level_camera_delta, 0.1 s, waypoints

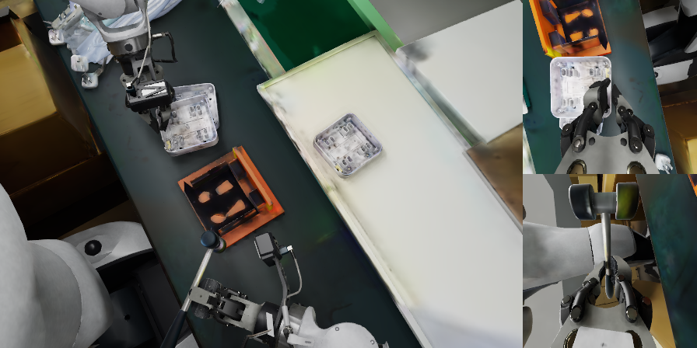R -103 636 10, -92 22 33, 20 98 -7, 10. L -200 691 325, 19 75 -64, -96 0 -29, 2. Camera 767, 0 95 31, 100 0 0

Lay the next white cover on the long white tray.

R500500500500499500490 L499495463499496500498
